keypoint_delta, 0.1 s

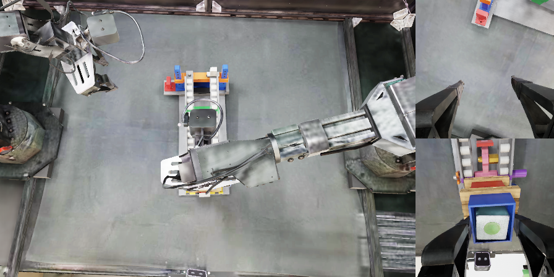R 1 629 109, 1 99 13, 100 -1 3, 48. L -213 610 334, 38 91 15, 39 -1 -92, 61. Camera 784, 1 96 29, 100 -1 0

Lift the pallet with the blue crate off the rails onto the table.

R501497500543500500453501497 L500500500502500496498500504
